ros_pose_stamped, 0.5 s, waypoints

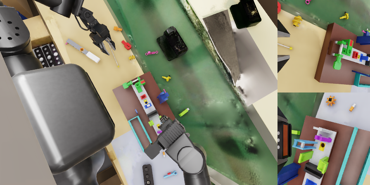R 316 -145 198, 24 7 -97, -29 96 0, 64. L 239 334 151, 16 -59 -79, -97 -26 0, 33. Camera 192 -67 973, 8 16 -98, 88 -48 0
right_pose: {position: {x: 0.3157, y: -0.1449, z: 0.1983}, orientation: {x: -0.146, y: 0.981, z: 0.019, w: 0.125}}
right_gripper: {position: 0.0640}
left_pose: {position: {x: 0.2385, y: 0.3338, z: 0.1510}, orientation: {x: 0.751, y: -0.576, z: 0.256, w: 0.197}}
left_gripper: {position: 0.0334}

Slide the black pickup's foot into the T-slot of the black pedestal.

right_pose: {position: {x: 0.2587, y: -0.0991, z: 0.2013}, orientation: {x: -0.464, y: 0.876, z: 0.061, w: 0.116}}
right_gripper: {position: 0.0513}
left_pose: {position: {x: 0.2385, y: 0.3338, z: 0.1511}, orientation: {x: 0.751, y: -0.576, z: 0.256, w: 0.197}}
left_gripper: {position: 0.0323}
